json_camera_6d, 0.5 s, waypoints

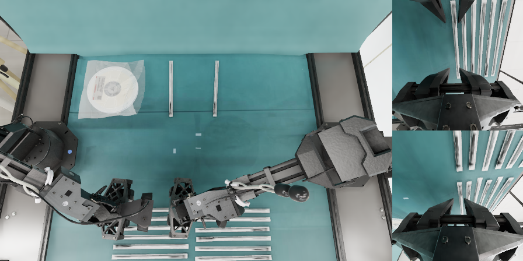R -65 228 727, -29 31 91, -6 94 -34, 26. L -191 223 721, 20 29 93, -8 96 -28, 25. Camera 796, -1 -29 -96
{"right": {"position": [-0.065, 0.228, 0.727], "rotation": [0.956, 0.152, 0.251, -0.061, 0.940, -0.335], "gripper": 0.026}, "left": {"position": [-0.191, 0.223, 0.721], "rotation": [0.977, 0.020, -0.213, -0.082, 0.955, -0.284], "gripper": 0.025}}

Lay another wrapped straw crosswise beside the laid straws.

{"right": {"position": [-0.063, 0.097, 0.745], "rotation": [0.722, 0.675, 0.152, -0.633, 0.733, -0.249], "gripper": 0.027}, "left": {"position": [-0.159, 0.022, 0.767], "rotation": [0.762, 0.551, -0.340, -0.634, 0.742, -0.218], "gripper": 0.026}}
